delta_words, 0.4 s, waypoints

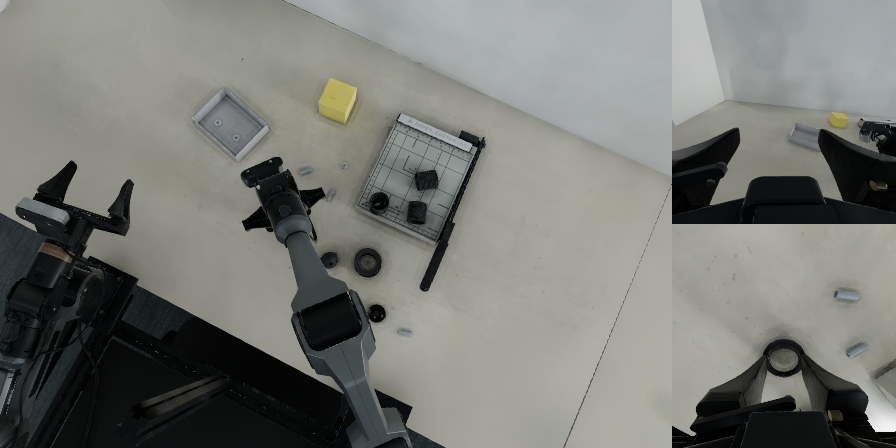R -100 1075 228, -1 100 3, 92 0 40, 42. L -405 895 254, 31 15 94, 95 -2 -32, 99. Camera 1101, 0 98 19, 100 0 0

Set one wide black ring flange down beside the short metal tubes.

R left 1 down 8 near 2 tipnear 1 close 14 L right 0
